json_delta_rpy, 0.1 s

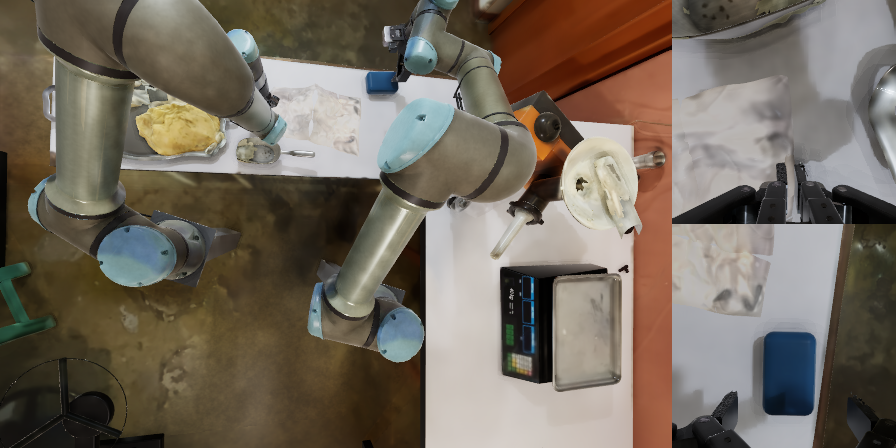R 745 -124 139, 0 1 -100, 91 41 0, 87. L 508 233 18, 0 -12 -99, 2 99 -12, 8. Camera 137 41 1051, 7 -16 -98, 32 -93 18

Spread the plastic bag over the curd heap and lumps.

{"left": {"grip": 0.00}}
